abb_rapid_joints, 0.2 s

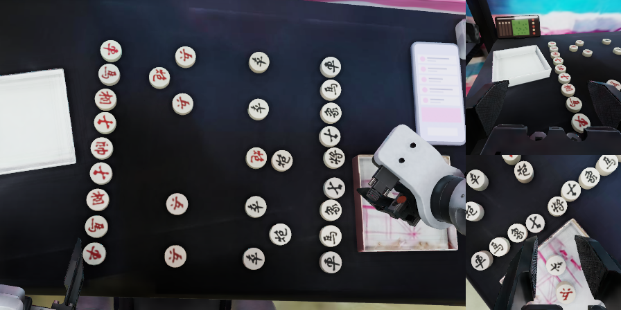R joints -15 -74 17 -7 33 37 47, 254 -228 56, 30 41 -86, 80 -60 0, 36. L joints 53 18 -9 -42 -7 -7 -1, 164 147 92, 95 -12 -29, -13 -99 -1, 82. Camera 142 9 701, 20 -10 -97, 4 -99 11
T_ROB_R: MoveAbsJ [-15.5,-73.6,16.6,-7.4,33.1,36.7,46.9], vmax, fine, tool0;
T_ROB_R: g_MoveTo 35.7;
T_ROB_L: MoveAbsJ [53.0,18.4,-8.7,-41.7,-7.2,-6.7,-1.3], vmax, fine, tool0;
T_ROB_L: g_MoveTo 82.2;

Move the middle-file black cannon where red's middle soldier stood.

T_ROB_R: MoveAbsJ [-27.2,-64.2,23.1,-15.1,34.3,54.8,38.6], vmax, fine, tool0;
T_ROB_R: g_MoveTo 36.5;
